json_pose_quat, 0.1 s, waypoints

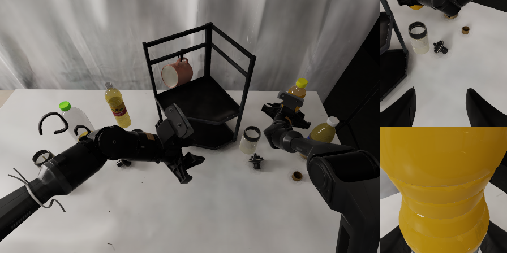R 564 -322 117, 81 -46 -35, -50 -87 -1, 61. L 279 17 266, 34 -68 -65, -90 -45 -1, 52. Camera 2 1 717, 62 5 -79, 5 -100 -3
{"right": {"position": [0.564, -0.322, 0.117], "rotation": [0.141, 0.794, -0.214, 0.551], "gripper": 0.061}, "left": {"position": [0.279, 0.017, 0.266], "rotation": [0.219, 0.770, -0.479, 0.359], "gripper": 0.052}}

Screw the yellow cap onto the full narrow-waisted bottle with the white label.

{"right": {"position": [0.566, -0.327, 0.078], "rotation": [0.149, 0.791, -0.224, 0.550], "gripper": 0.020}, "left": {"rotation": [0.223, 0.773, -0.473, 0.360], "gripper": 0.053}}
